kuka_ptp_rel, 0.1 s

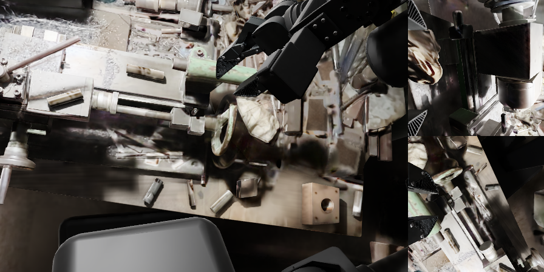R joints 56 -114 -83 -119 -35 5 89, 349 -144 340, -10 31 -94, 63 75 18, 34. L joints 43 29 84 -149 40 67 -62, 259 436 240, 74 -32 -59, -39 -92 1, 108. Camera 160 1 858, 18 -19 -97, -4 -98 18

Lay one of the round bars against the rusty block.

R: PTP_REL {A1 -0.17, A2 -1.64, A3 0.58, A4 0.63, A5 -1.75, A6 2.11, A7 -1.75}
R: GRIP(32.8)
